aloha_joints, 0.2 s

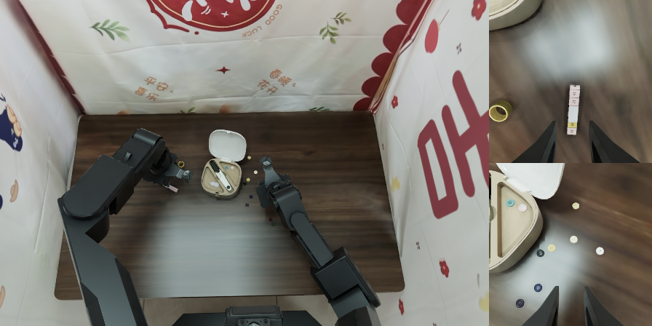R joints -26 11 34 -92 -20 -12 70, 506 -59 81, 57 25 -78, 40 -92 0, 21. L joints 79 -25 -104 49 3 -71 11, 528 234 58, -9 -13 -99, -91 42 3, 27. Camera 56 24 1254, 40 -2 -91, -2 -100 1
[1.386, -0.428, -1.814, 0.850, 0.048, -1.246, 0.192, 0.27, -0.457, 0.189, 0.586, -1.614, -0.347, -0.207, 1.223, 0.21]

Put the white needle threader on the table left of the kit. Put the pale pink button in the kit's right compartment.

[1.350, -0.395, -1.651, 0.871, 0.538, -1.271, -0.444, 0.27, -0.350, 0.302, 0.538, -1.733, -0.377, -0.211, 1.261, 0.24]
